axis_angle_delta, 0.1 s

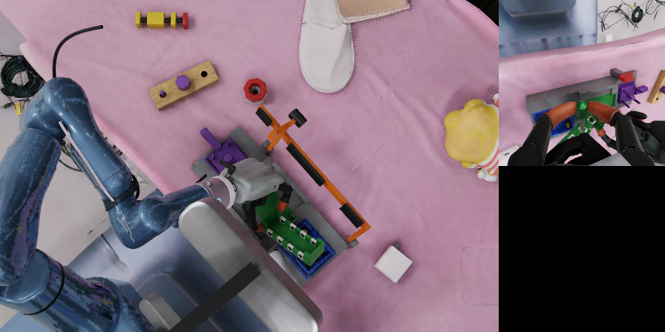R 228 -8 142, 19 34 -92, 8 93 36, 13, tips 28 107 108, 23 118 136, 4 69 73, -14 77 68, -33 79 67. L 316 39 109, -23 -61 -76, 94 5 -33, 40, tips -17 91 122, -3 126 150, 7 71 81, 25 77 72, 45 80 77. Camera 223 -9 1374, 10 11 -99, 74 -67 0

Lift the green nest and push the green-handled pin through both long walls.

right position: 0.0 0.2 0.1; rotation: 0.83 -0.55 0.09 0.4; gripper: 0.0; thumb: 0.0 0.0 0.0; ring: 0.0 0.0 0.0
left position: 0.4 0.1 0.2; rotation: -0.09 -0.91 0.41 0.8; gripper: 0.0; thumb: 0.0 0.0 0.0; index: 0.0 0.0 0.0; little: 0.0 0.0 0.0
